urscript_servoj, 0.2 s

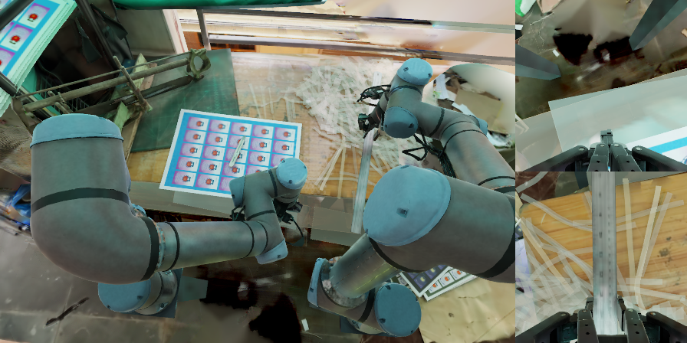R joints 74 -77 109 -122 -90 -3, 540 -345 104, -1 0 -100, 21 98 0, 30. L joints 21 -75 124 -138 -91 -49, 284 -56 15, -1 0 -100, 35 94 0, 0. Camera 17 9 965, 38 2 -92, 8 -100 1
servoj([1.2954, -1.3441, 1.9092, -2.1208, -1.5685, -0.0556]) # right
rq_move(166) # right
servoj([0.3611, -1.3176, 2.1726, -2.4114, -1.5797, -0.8474]) # left
rq_move(255) # left

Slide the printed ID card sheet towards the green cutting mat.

rq_move(254) # right
servoj([0.3954, -1.2714, 2.1029, -2.3872, -1.5781, -0.8133]) # left
